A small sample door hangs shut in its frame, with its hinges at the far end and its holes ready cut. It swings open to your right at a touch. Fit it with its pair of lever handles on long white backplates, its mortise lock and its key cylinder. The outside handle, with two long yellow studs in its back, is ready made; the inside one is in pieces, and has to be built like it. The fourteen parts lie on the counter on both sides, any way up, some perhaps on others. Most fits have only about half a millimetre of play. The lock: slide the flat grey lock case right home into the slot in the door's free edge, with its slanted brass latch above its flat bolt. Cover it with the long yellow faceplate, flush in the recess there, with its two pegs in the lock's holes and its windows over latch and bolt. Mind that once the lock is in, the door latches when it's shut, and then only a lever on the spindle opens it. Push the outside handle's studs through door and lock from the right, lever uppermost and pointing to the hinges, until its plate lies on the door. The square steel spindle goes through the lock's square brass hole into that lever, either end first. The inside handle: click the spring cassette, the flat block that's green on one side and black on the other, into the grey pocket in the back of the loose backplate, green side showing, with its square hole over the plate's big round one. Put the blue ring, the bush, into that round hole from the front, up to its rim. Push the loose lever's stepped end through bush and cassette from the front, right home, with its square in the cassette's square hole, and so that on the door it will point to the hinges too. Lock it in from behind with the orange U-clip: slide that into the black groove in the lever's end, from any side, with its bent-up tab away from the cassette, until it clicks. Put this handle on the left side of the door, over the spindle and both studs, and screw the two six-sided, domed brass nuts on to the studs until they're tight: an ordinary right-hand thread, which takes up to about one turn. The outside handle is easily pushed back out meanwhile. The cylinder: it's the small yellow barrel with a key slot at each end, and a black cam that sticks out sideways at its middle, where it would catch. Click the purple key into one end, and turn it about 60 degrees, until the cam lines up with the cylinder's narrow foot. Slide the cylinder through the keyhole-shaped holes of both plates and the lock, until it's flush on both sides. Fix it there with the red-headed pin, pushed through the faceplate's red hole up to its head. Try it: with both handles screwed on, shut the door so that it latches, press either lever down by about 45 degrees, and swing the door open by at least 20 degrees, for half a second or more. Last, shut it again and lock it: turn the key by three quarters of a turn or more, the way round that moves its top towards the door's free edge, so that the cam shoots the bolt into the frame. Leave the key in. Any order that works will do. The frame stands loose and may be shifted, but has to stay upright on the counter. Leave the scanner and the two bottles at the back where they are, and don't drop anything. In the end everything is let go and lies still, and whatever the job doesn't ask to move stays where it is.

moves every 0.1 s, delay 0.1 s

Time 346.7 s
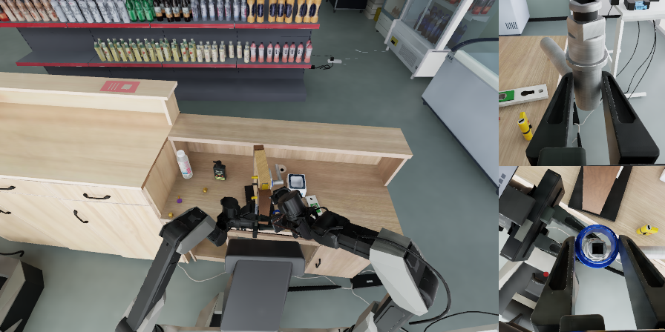C549 R521670346471572563590499543032 L523688344600501493493501400020

hold
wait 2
R502498500501502502490
R503497501501504504490
R503501500500503503490
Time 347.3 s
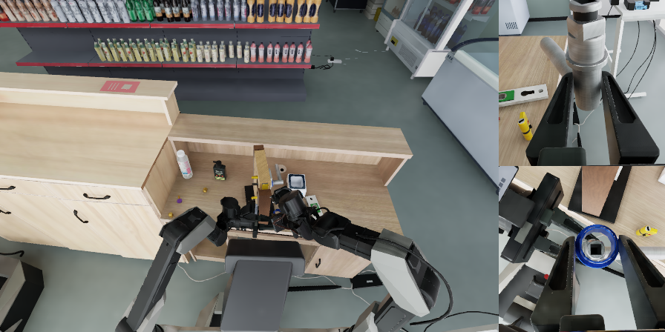C549 R521669346470570565591501540032 L523688344600501493493501400020

R502505501
R502507501
R501505500
R501503501
